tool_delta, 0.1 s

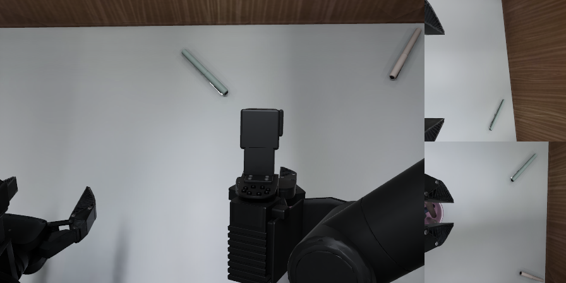R 70 693 221, 14 84 53, 99 -11 -9, 30. L -258 668 209, 10 60 80, 99 2 -14, 108. Camera 872, -3 93 37, 100 4 0

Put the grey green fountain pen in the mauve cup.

R526484502507501494502
